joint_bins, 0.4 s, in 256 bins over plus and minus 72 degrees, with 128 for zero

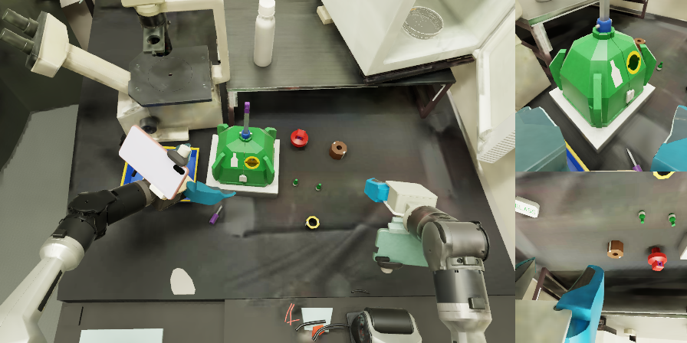R joints -7 48 -48 -3 60 -38, 264 -339 182, 58 -14 -80, 21 98 -1, 58. L joints -7 83 -48 -81 37 -118, 377 34 133, 52 -72 -46, -82 -58 -1, 25. Camera -2 10 846, 45 -10 -89, -12 -99 5

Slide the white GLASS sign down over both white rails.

125 135 135 111 115 147 114 128 128 128 128 128 128 49
